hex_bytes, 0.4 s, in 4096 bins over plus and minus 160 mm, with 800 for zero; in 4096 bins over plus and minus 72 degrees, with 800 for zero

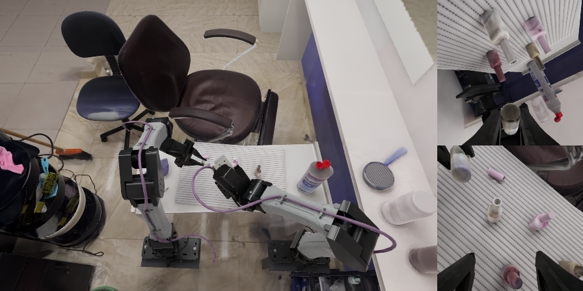R 15 834 324, -24 75 62, 80 -21 56, 50. L -80 834 382, 78 60 -16, 47 -41 78, 16. Camera 974, -2 88 48, 100 2 0

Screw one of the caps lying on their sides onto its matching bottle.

8727E97EF81C8D066B70A7FF7F8807800800800FFF
